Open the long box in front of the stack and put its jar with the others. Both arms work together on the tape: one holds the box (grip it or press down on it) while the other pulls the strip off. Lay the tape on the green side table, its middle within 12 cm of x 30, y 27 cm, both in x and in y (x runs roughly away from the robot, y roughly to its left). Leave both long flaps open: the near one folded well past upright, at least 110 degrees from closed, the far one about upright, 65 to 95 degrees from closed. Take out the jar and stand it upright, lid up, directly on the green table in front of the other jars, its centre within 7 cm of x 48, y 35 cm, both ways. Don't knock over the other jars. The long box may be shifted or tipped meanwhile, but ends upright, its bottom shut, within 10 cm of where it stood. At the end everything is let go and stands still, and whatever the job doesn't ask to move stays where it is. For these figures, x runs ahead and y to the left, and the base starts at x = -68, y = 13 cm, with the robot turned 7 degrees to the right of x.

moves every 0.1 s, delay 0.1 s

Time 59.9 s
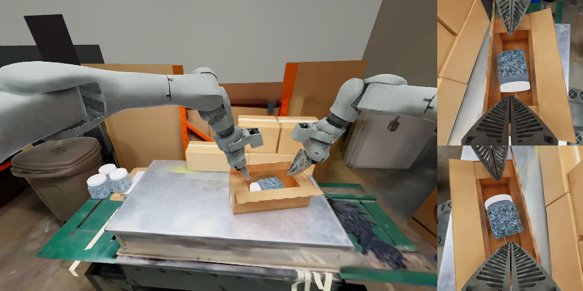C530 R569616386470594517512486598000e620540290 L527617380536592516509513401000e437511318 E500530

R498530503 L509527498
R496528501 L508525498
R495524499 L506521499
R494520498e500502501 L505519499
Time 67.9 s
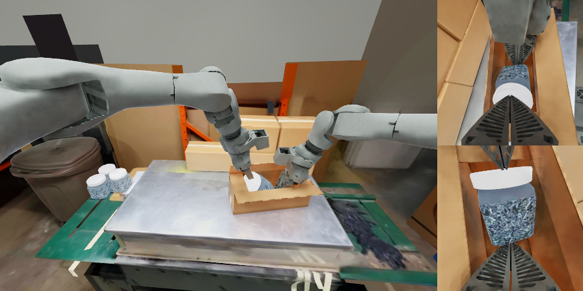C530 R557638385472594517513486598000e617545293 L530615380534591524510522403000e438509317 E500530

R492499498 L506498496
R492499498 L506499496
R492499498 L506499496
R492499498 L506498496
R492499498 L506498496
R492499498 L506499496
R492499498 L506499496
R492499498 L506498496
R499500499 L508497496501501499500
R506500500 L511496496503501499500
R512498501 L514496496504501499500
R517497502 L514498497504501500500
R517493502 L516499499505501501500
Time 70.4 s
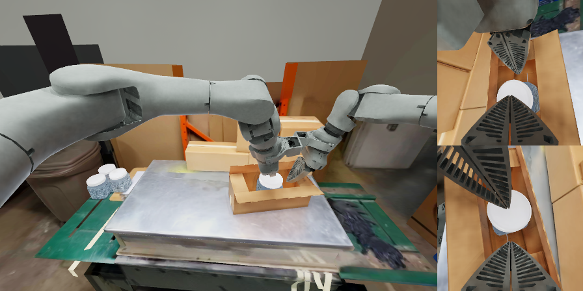C530 R570620385470594515512488599000e620539289 L549612380532583546508546412000e451511319 E500530

R512478504501505501500 L503489502502496496540
R513486501499510503500 L504495500499490492538
R512488499498513505500 L503502498497486488516
R515490499497516506500e508493489 L501508496495483486507
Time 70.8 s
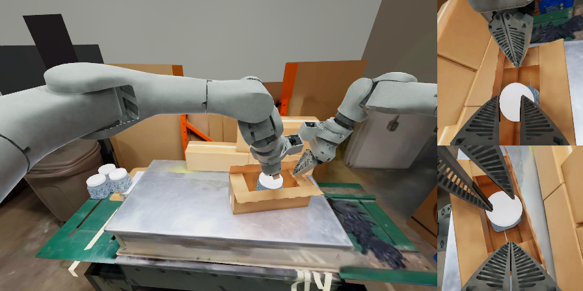C530 R574614385469593518524490597000e622537287 L551609381535578551524545414048e449513319 E500530

R517489499497518507500e508493488 L503508496495481484500e486530506
R521487500498519506500 L504508496494479483500e487530504
R522488498498519507500 L505506497494478481500
R519490498499515506500 L504506497495481484540
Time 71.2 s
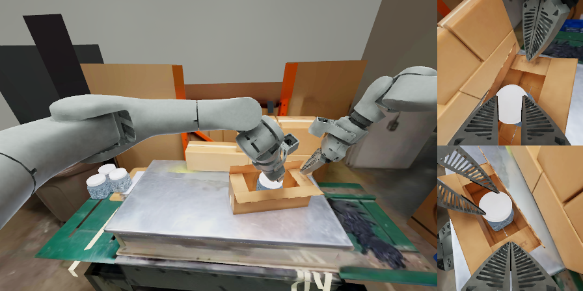C530 R580611384465591521545496589000e625535283 L552610380537574556553533422048e444523321 E500530

R518492499500511504500 L502507496496485487540
R516492499501508504500 L502504497496486488540e494510500
R516492499502507504500 L501503498496486487521e498493500
R518492499503507504500 L501497502497485487511
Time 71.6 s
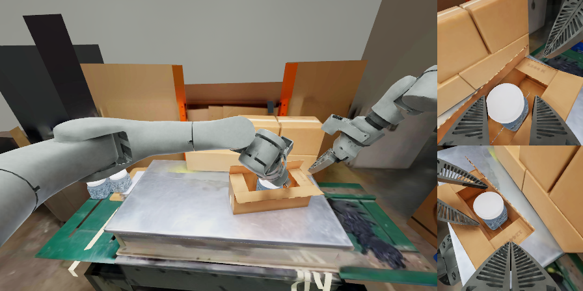C530 R587609383462589526558500582000e627536277 L553614378537571560574516434099e441531321 E500530

R518492499504507504500 L501493504497484486500
R515493500503505503500 L502490505499487489500
R511494500502503503500 L503490504500491492500e510478499
R505495501 L504490503500496496500
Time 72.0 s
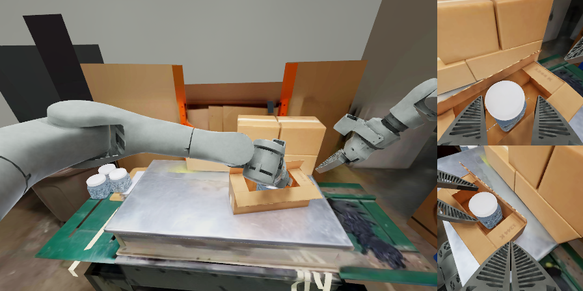C530 R593607382461586532564500577000e630538271 L553614379536568564587501450105e443524321 E500530

R502496501 L504493501
R500497501 L503496500
R500497501 L502497500
L502498500
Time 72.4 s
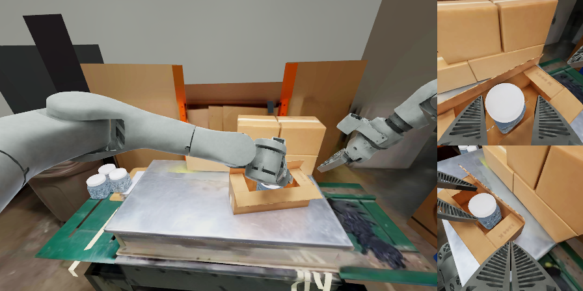C530 R594607382460586533564501576000e630538270 L553613379536567565588500452105e444522321 E500530

L502498500
L502498500
L502499500
hold
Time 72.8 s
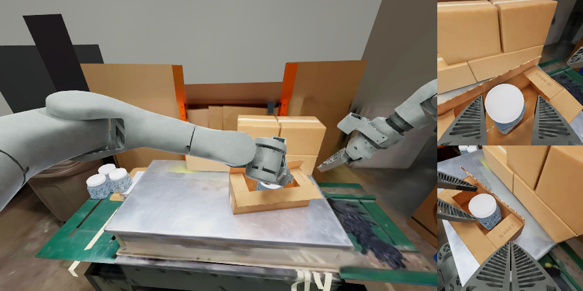C530 R594606382460585533564500576000e630538270 L554612379536567565588499452105e444521321 E500530

hold
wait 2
L497505505
L495510510
L493516512
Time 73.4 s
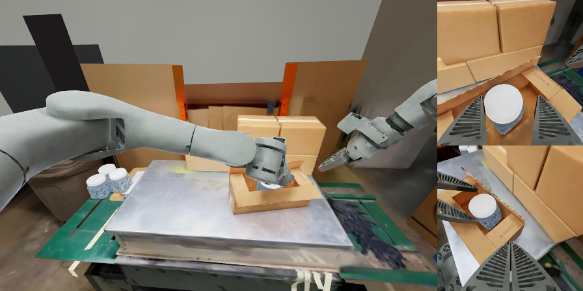C530 R594606382460585533564500576000e630538270 L554613380537567565587499451105e445521321 E500530

L493520510e506495500
L495520506e509493500
L500510507
L501506504
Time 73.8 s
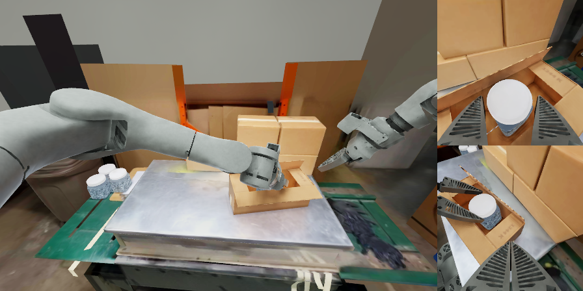C530 R594606382460585533564500576000e630538270 L552620383536567564588499452105e446521321 E500530

L500504501
L499502500501500500465
L499502500501500500465
L499503499500500500479e501497500
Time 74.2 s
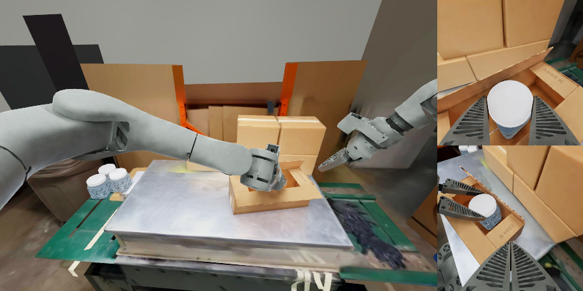C530 R594606382460585533564500576000e630538270 L552620383537566565588499452091e447521321 E500530

L499503500499500500479e501497500
L499503499499501501479
L499496498
L499490497
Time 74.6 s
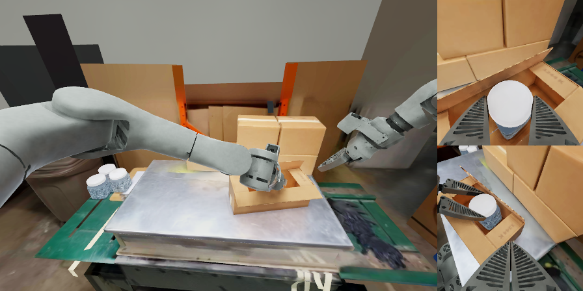C530 R594606382460585533564500576000e630538270 L552620383537567564587499451091e447519321 E500530

L500479497
L500470500e501472495
L500464501e502465492
L502458503503500499490
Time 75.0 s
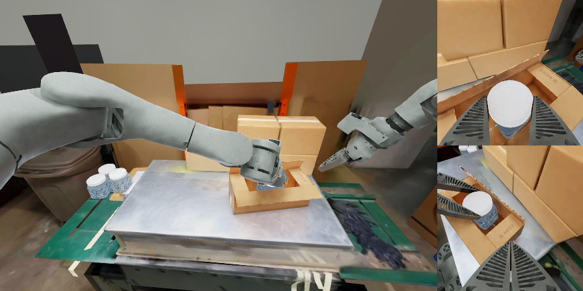C530 R594606382460585533564501576000e630538270 L551615381536569563587499451091e447514319 E500530

L504449503503500498490
L500447503e496461486
L498447504e498458483
L500447505
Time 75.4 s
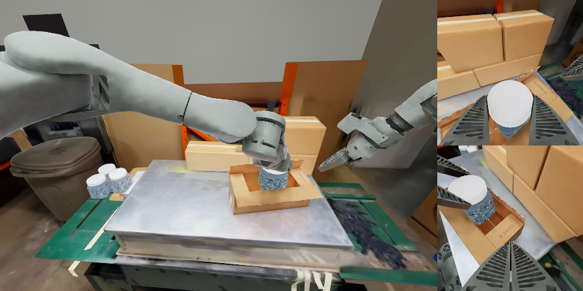C530 R594606382460585533564501576000e630538270 L551596380536568563588498452091e445500315 E500530

L502459503
L500472504
L499484504e504482490
L498490505e505486492
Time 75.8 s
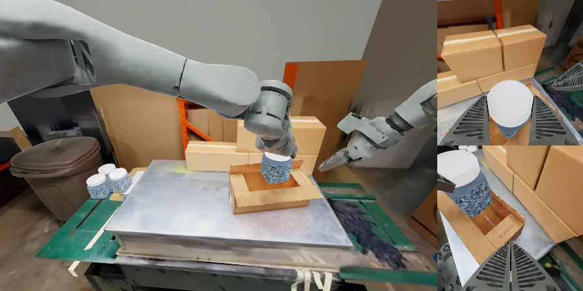C530 R594606382460585533564501576000e630538270 L552586379537568563587498451091e445492311 E500530

L501491505
L502493504
L502496503
L502496503
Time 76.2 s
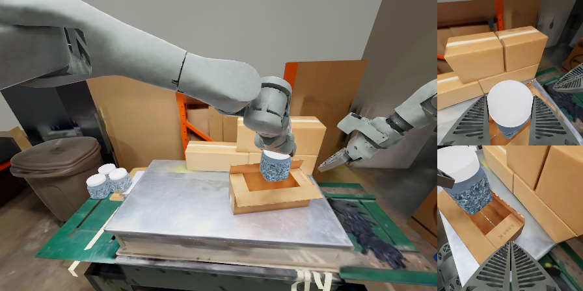C530 R594606382460585533564501576000e630538270 L552585380537568564587499451091e446489309 E500530

L501496503
L500497502
L500498502
hold
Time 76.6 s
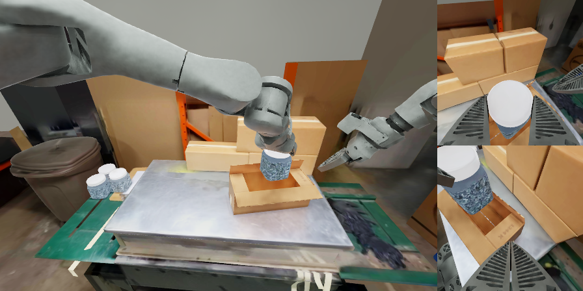C530 R594606382460585533564501576000e630538270 L552584380537567565587499451091e445489309 E500530

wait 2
L492499500
L484499498500501500490
L467501495500503501490e472488489
L455501493500504501490e459487484
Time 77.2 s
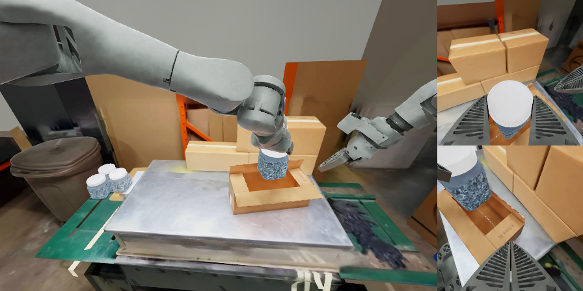C530 R594606382460585533564501576000e630538270 L548584380538567564587499450091e440488308 E500530

L440496493500504500490
L431495492500505500490
L424499492499504500490
L425498493500504499490
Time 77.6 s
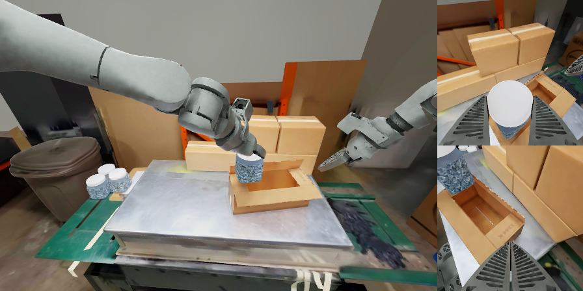C530 R594606382460585533564501576000e630538270 L524584378541567562583500444091e419487299 E500530

L426501500500501499490e431529459
L428504506e441536461
L428514515498494499490
L428522518497491499490
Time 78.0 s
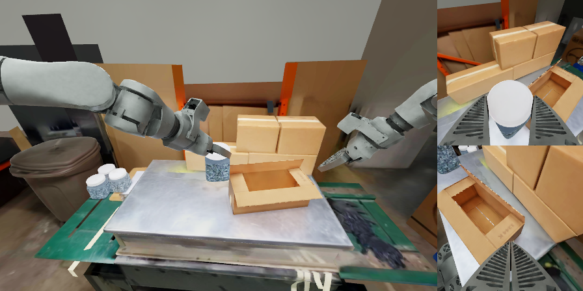C530 R594606382460585533564501576000e630538270 L495585380543566562582500443091e394496285 E500530

L430520525499490500490
L431520526499490500490
L432521526499490499490
L432523525499490499490e488522487
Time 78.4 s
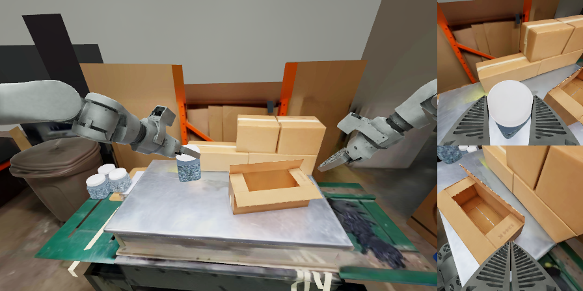C530 R594606382460585533564501576000e630538270 L468592391535566566589500454091e385505276 E500530

L431523523499490500490
L430524520498489500490
L430522516498488499490
L430518514499488499490
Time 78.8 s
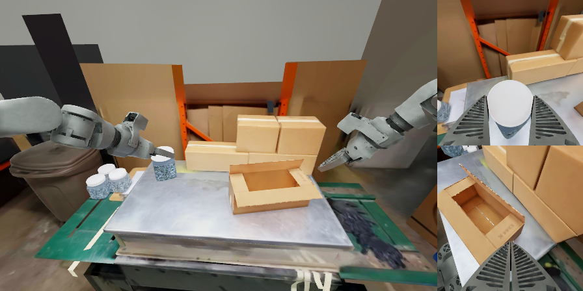C530 R594606382460585533564501576000e630538270 L440599401525566571594500467091e382511272 E500530

L429517510499487500490
L427515508499486500490
L426512504499485499490
L425510501500484499490
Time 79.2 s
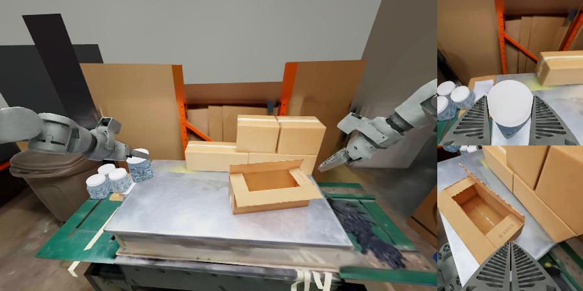C530 R594606382460585533564501576000e630538270 L408604406510567574599500487091e380515268 E500530

L426510499500484500490
L425502502501484500490
L426497506502484499490
L427504503501484499490
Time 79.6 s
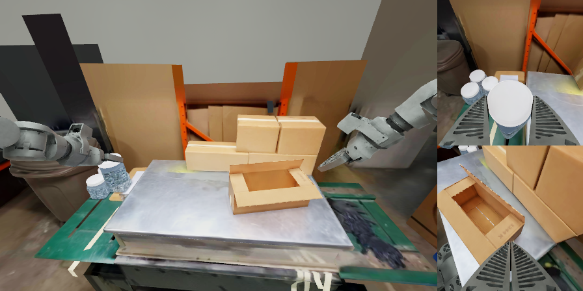C530 R594606382460585533564501576000e630538270 L382609406495567574600500507091e379516267 E500530

L433518500500486500490
L437528499499487500490
L444540499499489500490
L447547500499491500490
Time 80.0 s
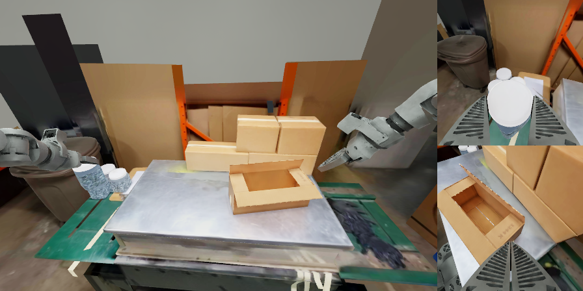C530 R594606382460585533564501576000e630538270 L354615407481566572596499526091e381517272 E500530

L453557499499492500490
L455562499499493501490
L466562499499495501490
L474560498498497501490
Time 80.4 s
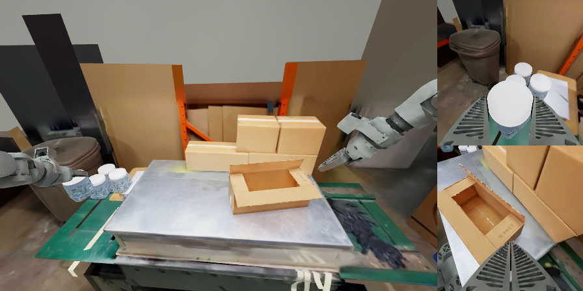C530 R594606382460585533564501576000e630538270 L333637408473566570593498538091e388528288 E500530

L487559497
L495558497
L501550497
L503542496e519541510
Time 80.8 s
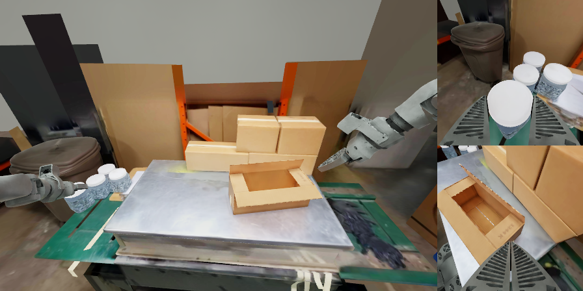C530 R594606382460585533564501576000e630538270 L329656409472567569592499539090e397544299 E500530

L503530496e514530505
L501528491
L501522493
L503516499
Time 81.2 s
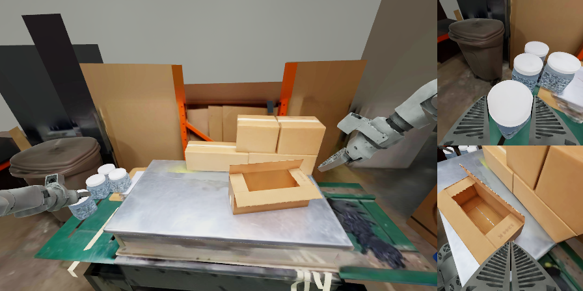C530 R594606382460585533564501576000e630538270 L329663408472567569592499539090e402554302 E500530

L503513497
L503509497e503505500
L503505498e496497498
L496506493
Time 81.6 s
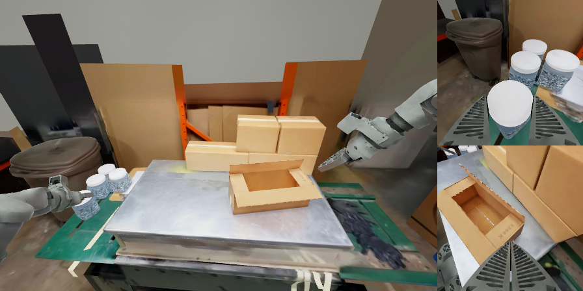C530 R594606382460585533564501576000e630538270 L331665410473566570593499538090e407560303 E500530

L496507492
L500504497
L503503499
L502503499e498496500
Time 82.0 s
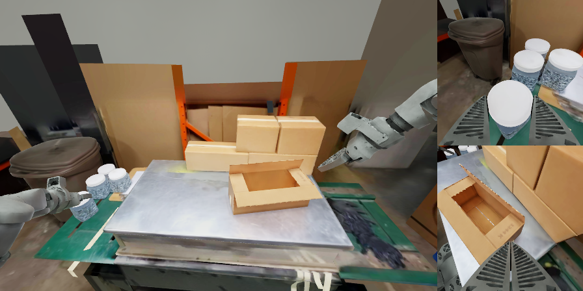C530 R594606382460585533564501576000e630538270 L329666408471567569592499539090e407561303 E500530

L502503498
L499503496
L498502496
L499502498
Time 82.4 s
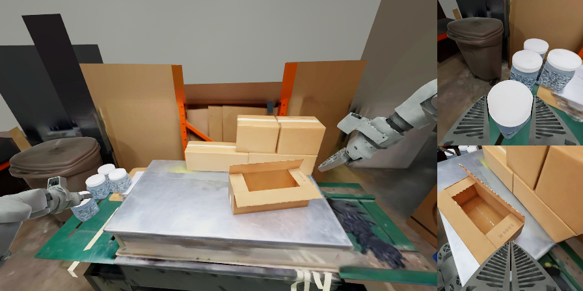C530 R594606382460585533564500576000e630538270 L330666409472566569592499538090e406560303 E500530

L499502498e503500502
L500502499
L501502499e497497499
L501502499500499500525
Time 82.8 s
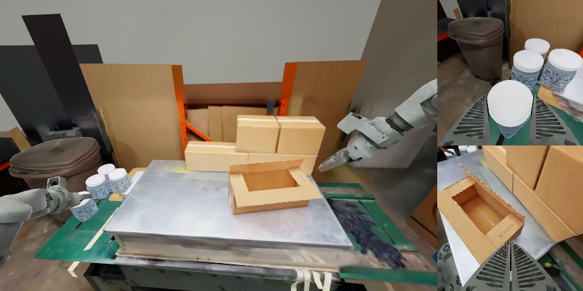C530 R594606382460585533564500576000e630538270 L329666408472567569592499539090e406560303 E500530

L500502498500499500525
L499501499500500500520e499499501
L498494504e504501504
L502500502
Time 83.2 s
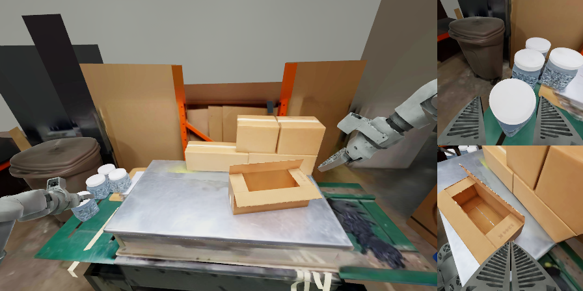C530 R594606382460585533564500576000e630538270 L329668407471567568592499539113e404559301 E500530

L502496505
L499498502
L500495495
L502490493
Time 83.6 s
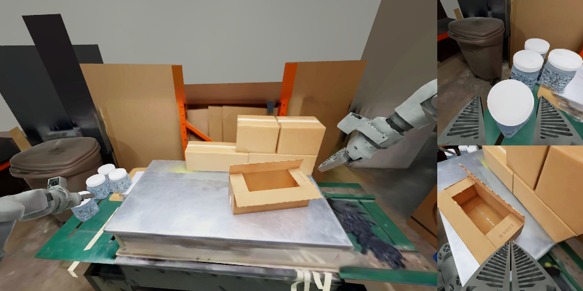C530 R594606382460585533564500576000e630538270 L330667408471567568592500539113e401555299 E500530

L503475490
L502469486
L504462483
L505460480
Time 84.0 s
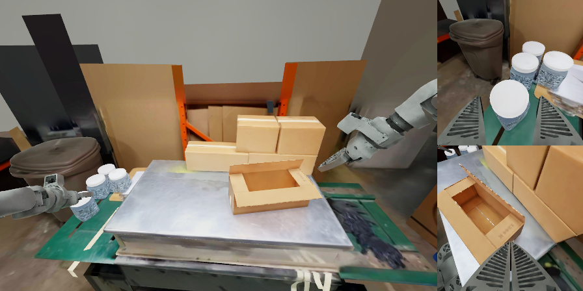C530 R594606382460585533564500576000e630538270 L332658404472567569592500538113e389544290 E500530

L505469482
L503479486
L502493491
L501500495
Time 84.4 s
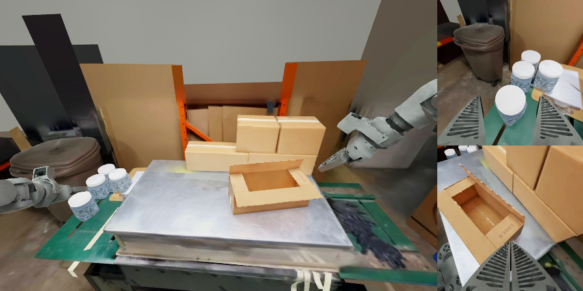C530 R594606382460585533564500576000e630538270 L334646399471566570592500539113e382534279 E500530

L501505496
L501505496
L501505496
L501505496
L501504497
L501503498
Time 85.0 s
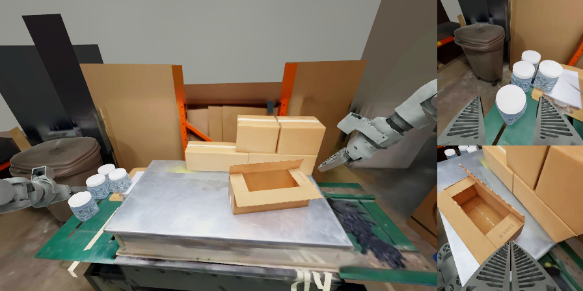C530 R594606382460585533564500576000e630538270 L334646398471566569592499539113e381534278 E500530

L501502499
hold
hold
hold
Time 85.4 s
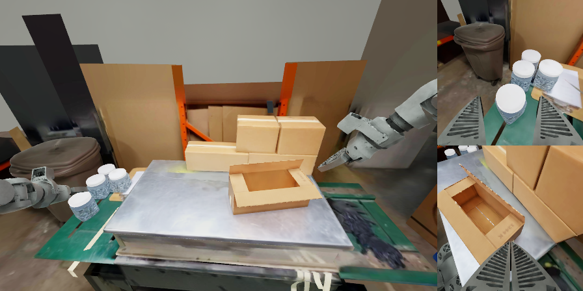C530 R594606382460585533564500576000e630538270 L334646398471566569592499539113e381534278 E500530

hold
hold
hold
hold
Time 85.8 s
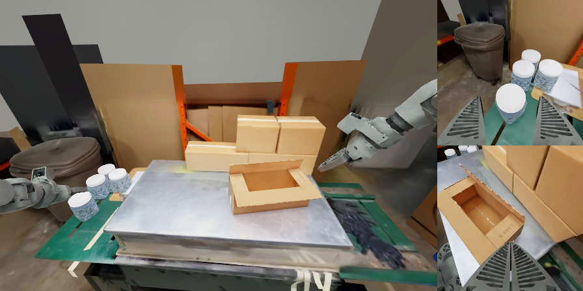C530 R594606382460585533564500576000e630538270 L334646398472567569592499539113e381534278 E500530

hold
hold
hold
hold
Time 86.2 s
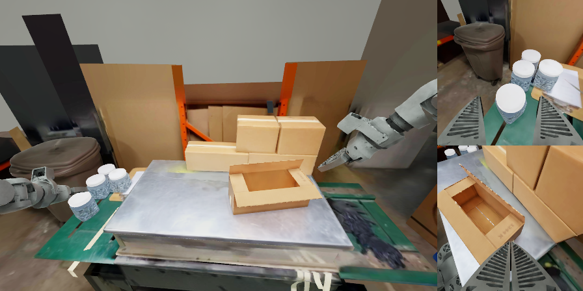C530 R594606382460585533564500576000e630538270 L334646398472567569592499539113e381534278 E500530

hold
hold
hold
hold
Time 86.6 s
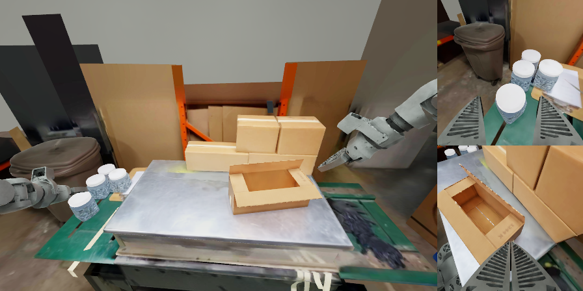C530 R594606382460585533564500576000e630538270 L334646398472567569592499539113e381534278 E500530

done
